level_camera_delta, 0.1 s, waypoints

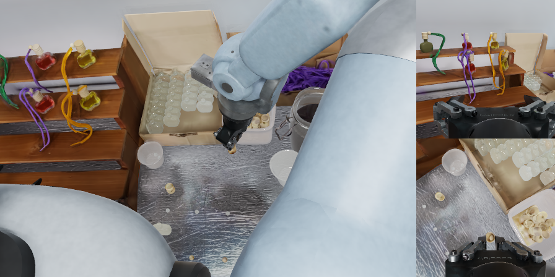R -75 733 449, -18 97 14, 59 -1 81, 16. L -490 653 381, 38 26 89, 92 -3 -38, 104. Camera 840, -14 83 54, 99 17 0

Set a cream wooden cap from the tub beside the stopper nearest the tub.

R492523468499491499484
